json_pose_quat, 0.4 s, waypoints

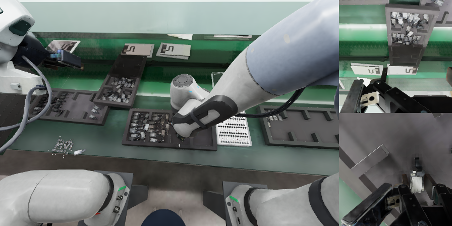R 350 1 14, -1 -1 -100, -82 57 0, 30. L 350 366 401, 51 -1 -86, 0 100 -2, 88. Camera 43 10 704, 47 7 -88, 8 -100 -3
{"right": {"position": [0.350, 0.001, 0.014], "rotation": [0.005, 0.464, -0.886, 0.000], "gripper": 0.030}, "left": {"position": [0.350, 0.366, 0.401], "rotation": [0.265, -0.004, 0.964, -0.008], "gripper": 0.088}}

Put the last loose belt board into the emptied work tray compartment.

{"right": {"position": [0.350, 0.001, 0.064], "rotation": [-0.002, 0.462, -0.887, 0.000], "gripper": 0.070}}
